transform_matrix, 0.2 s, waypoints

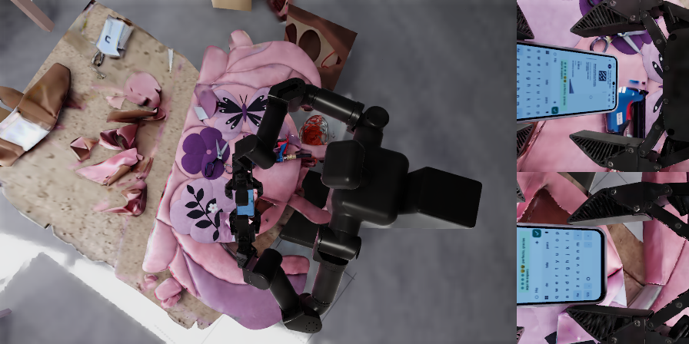R 368 159 254, -15 36 -92, 94 35 -1, 103. L 351 207 261, 24 -65 -72, -93 -36 2, 77. Camera 275 256 1536, 6 -17 -98, -95 -31 0
right matrix: -0.318 0.936 -0.150 0.368 0.863 0.351 0.362 0.159 0.392 -0.014 -0.920 0.254; gripper: 0.103
left matrix: 0.266 -0.934 0.237 0.351 -0.668 -0.356 -0.653 0.207 0.695 0.016 -0.719 0.261; gripper: 0.077

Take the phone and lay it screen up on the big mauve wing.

right matrix: -0.319 0.937 -0.145 0.370 0.866 0.350 0.357 0.158 0.385 -0.012 -0.923 0.254
left matrix: 0.266 -0.935 0.235 0.351 -0.668 -0.354 -0.654 0.207 0.695 0.017 -0.719 0.261; gripper: 0.036
